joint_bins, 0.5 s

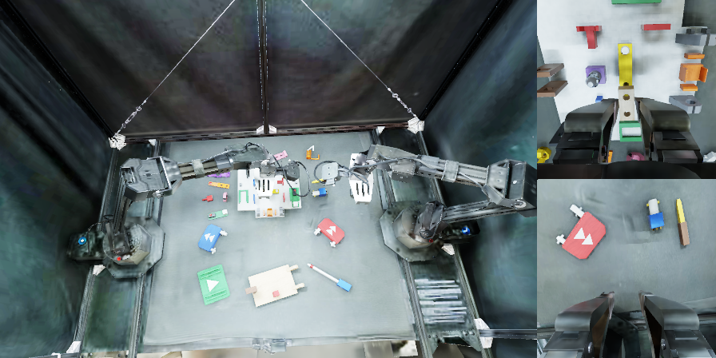R joints -27 -22 36 2 75 -19, 97 -264 152, 0 0 -100, 99 -12 -1, 26. L joints 21 31 -12 0 70 22, 171 21 61, 0 -1 -100, -100 4 0, 15. Camera -269 8 1036, 44 -1 -90, -5 -100 -2

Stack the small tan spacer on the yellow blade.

128 128 128 128 128 128 101 128 131 131 129 125 127 0
